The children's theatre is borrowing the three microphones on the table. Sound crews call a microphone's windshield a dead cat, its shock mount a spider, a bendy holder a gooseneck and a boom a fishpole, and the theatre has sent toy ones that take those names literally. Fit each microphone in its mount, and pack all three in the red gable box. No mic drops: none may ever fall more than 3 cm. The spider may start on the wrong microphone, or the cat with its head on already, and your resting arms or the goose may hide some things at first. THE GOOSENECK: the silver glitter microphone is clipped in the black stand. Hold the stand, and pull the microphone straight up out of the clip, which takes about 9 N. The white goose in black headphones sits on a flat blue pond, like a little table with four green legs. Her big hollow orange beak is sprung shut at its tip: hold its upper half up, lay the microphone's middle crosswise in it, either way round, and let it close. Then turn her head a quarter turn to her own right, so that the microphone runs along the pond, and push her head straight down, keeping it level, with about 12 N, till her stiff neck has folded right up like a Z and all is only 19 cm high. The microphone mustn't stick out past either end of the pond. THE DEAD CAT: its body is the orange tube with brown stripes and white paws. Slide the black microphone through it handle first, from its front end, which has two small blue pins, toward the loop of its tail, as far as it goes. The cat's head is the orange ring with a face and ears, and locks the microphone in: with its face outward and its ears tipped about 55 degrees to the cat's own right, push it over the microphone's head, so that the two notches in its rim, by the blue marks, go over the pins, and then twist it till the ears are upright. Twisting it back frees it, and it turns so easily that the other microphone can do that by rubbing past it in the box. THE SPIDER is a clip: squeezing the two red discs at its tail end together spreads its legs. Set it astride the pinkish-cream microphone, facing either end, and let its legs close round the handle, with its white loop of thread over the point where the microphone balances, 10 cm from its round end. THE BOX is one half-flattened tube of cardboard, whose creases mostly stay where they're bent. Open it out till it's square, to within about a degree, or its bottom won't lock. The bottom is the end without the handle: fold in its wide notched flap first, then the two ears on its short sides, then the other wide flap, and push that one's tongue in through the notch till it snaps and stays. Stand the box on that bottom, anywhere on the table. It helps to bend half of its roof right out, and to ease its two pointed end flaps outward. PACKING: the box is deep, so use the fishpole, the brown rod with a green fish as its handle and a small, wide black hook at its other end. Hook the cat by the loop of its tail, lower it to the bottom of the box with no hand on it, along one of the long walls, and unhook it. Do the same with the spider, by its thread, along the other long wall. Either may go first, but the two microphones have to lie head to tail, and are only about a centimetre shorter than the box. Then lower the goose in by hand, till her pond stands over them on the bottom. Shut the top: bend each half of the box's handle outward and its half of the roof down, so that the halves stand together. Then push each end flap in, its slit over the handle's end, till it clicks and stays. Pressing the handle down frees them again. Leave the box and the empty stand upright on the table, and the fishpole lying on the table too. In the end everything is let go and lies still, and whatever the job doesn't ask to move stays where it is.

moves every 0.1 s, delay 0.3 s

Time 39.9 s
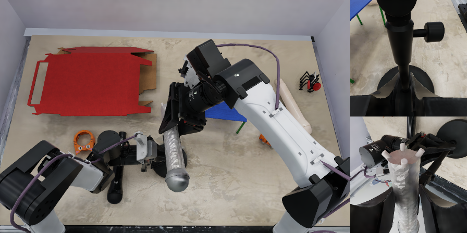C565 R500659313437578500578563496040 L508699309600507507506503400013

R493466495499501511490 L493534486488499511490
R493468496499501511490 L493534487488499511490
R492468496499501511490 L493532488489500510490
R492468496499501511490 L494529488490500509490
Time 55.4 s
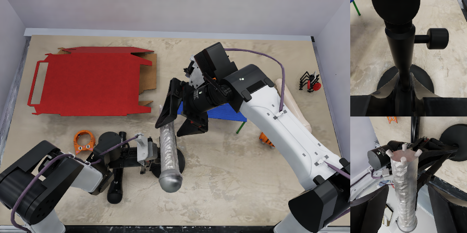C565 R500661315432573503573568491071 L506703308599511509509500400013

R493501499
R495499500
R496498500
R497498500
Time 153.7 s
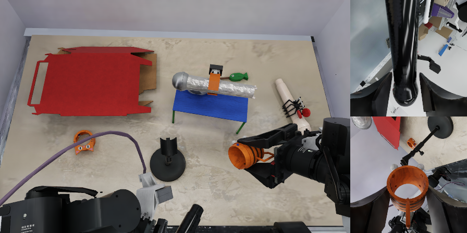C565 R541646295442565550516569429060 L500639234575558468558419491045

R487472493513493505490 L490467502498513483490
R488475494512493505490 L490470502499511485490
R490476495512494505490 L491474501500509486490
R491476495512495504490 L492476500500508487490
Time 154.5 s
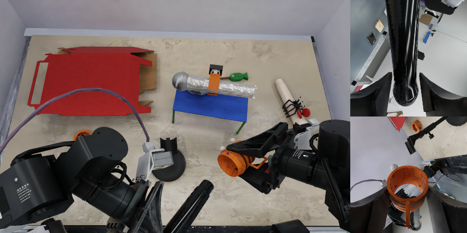C565 R534638290433555549523579443060 L500627245582539457542409497045

R495478497511497504490 L494480496502506489490
R496479498510498504490 L495480495502506490490
R496479498510498504490 L496481495502505490490
R496479498510498504490 L497482496502505490490
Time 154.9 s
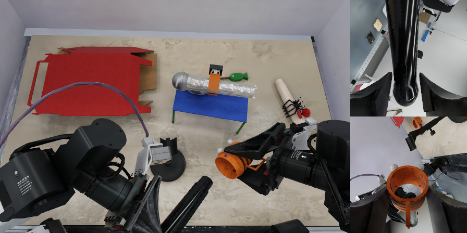C565 R533638289431555548524579444060 L499626246582537456541409498045

R496479498510498504490 L497483496502505490490
R496480498510498504490 L497483496502505490490
R496481498509498503490 L497482496501505490490
R497487498507498502490 L497482496501504490490
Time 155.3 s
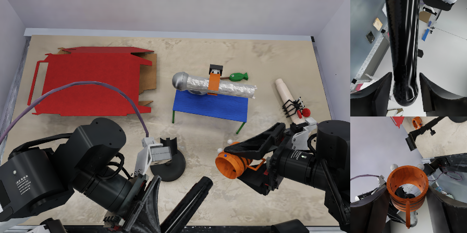C565 R533637289431554548524580444060 L499625246581537455540409497045

R498491499505498502490 L497482496501504490490
R498493499504499502490 L497482496501504490490
R498494500503499501490 L497482496501504490490
R498495499503499501490 L497482496502504490490
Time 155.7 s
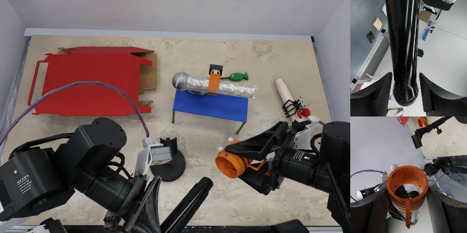C565 R532634289430550550523583449060 L499625246581537455540409497045

R498495499503499501490 L497482496501504490490
R498495499503499501490 L497482496502504490490
R499495499503499501490 L497482496502504490490
R499495499 L497482496502504490490
R499495499 L497482496501504490490
R499495500 L497482496501504490490
R499495500 L497483496502504490490
R499495499 L498484497502503491490
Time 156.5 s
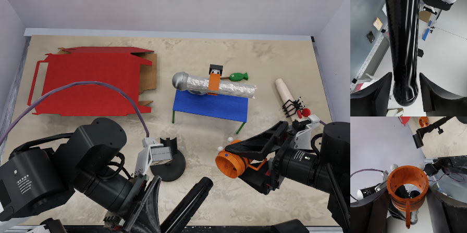C565 R532634289429550551523584450060 L499625246581537455540408497045

R499495499 L498484497502503491490
R499495499 L498484497502503491490
R499495499 L498484497502503491490
R499495499 L498484497502503491490
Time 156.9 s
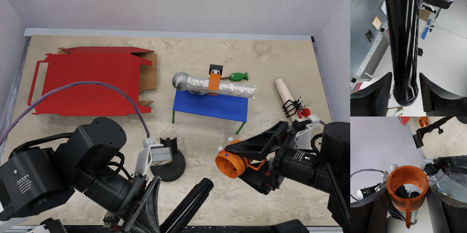C565 R532634289429550551523584450060 L498625246581536454540408497045

R499496499 L498484497503503491490
R499496499 L498486498503503492490
R499498499 L498489498502502493490
R499499500 L497492498502501495490
R499499500 L498494499502501496490
L498496498501501497490
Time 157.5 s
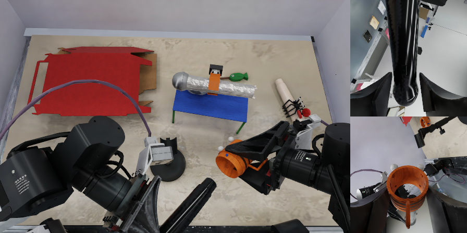C565 R532633289429548552522585452060 L499623246582533453536407496045

L498496499501501497490
L498496499501501497490
L498496499
L498497499
L498497499
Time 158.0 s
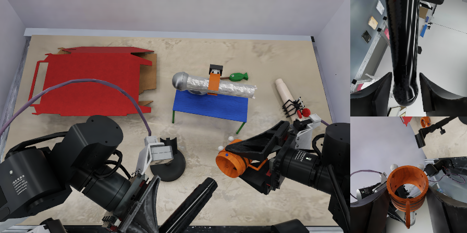C565 R532633289429548552522585452060 L498622245582532453534406496045

L498497499
L499498499
L499498499
L499498499
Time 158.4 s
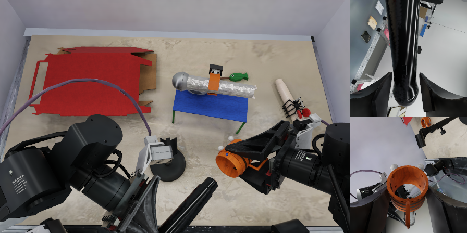C565 R532632289429548552522585452060 L498621246582531452534406496045

L498498499
L498498499
L498498499
L499499499
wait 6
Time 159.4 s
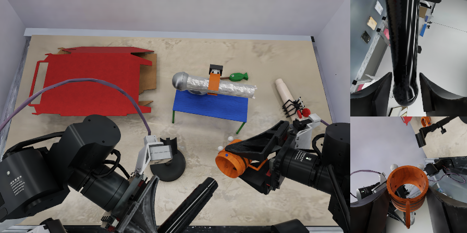C565 R532632289429548551522585452060 L498621245582531452532405495045

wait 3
L501501502
L503501505
L504500507
L506500510499501501490
L508500510
L508499510
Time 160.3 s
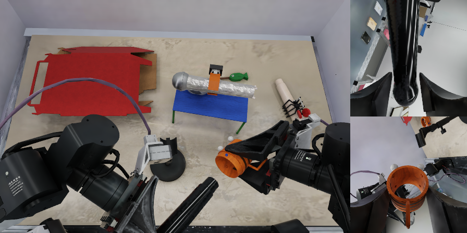C565 R532632289429548551522585452060 L498620246583530452531405494045

L506500508
L505499507498502501490
L505499508
L506500508
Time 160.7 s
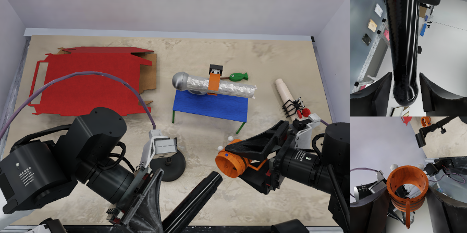C565 R532632289429548551522585452060 L500621248583530452530405493045

L506500508
L506500507
L506499507
L507499507499500501490
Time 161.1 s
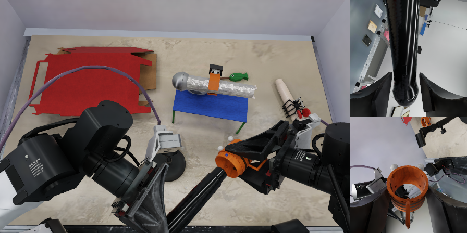C565 R532632289429548551522585452060 L502621251582529451530405493045

L507500507
L507500508500500500490
L507499508
L508498509
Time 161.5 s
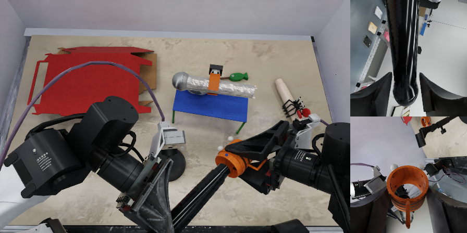C565 R532632289429548551522585452060 L503621252582529451530405493045

L509498509
L510498509501500498490
L510498510
L508498508
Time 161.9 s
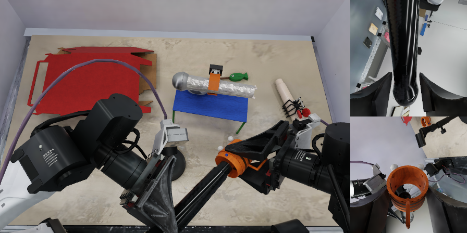C565 R532632289429548551522585452060 L505622254582529451530405493045

L508498509
L509498509
L509498510
L509499510
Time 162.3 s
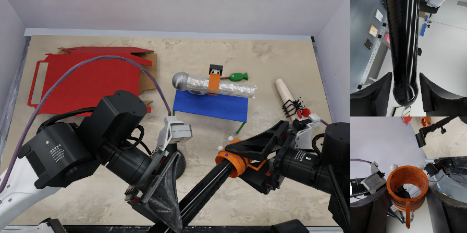C565 R532632289429548551522585452060 L507622256582529451529405492045

L509500509500500500490
L509502508499500501490
L509503507498500503490
L508503506498500503490
